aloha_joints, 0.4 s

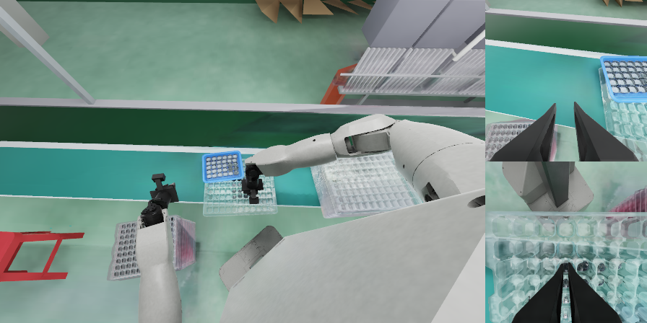R joints -33 -48 81 90 27 13 60, 344 -170 32, -28 20 -94, 58 82 0, 8. L joints 1 19 -20 -90 8 34 15, 592 118 143, 65 -39 -65, -52 -86 0, 28. Torso joints -158. Base. Head -38 63. Camera 185 10 900, 35 -27 -90, -62 -78 -1
[0.019, 0.328, -0.345, -1.573, 0.143, 0.597, 0.259, 0.32, -0.568, -0.833, 1.411, 1.571, 0.464, 0.222, 1.053, 0.09, -0.158, 0.000, 0.000, 0.000, -0.660, 1.102]

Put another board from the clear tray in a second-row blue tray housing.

[0.019, 0.328, -0.345, -1.573, 0.143, 0.597, 0.259, 0.33, -0.590, -0.879, 1.392, 1.663, 0.427, 0.200, 1.106, 0.00, -0.158, 0.000, 0.000, 0.000, -0.660, 1.103]
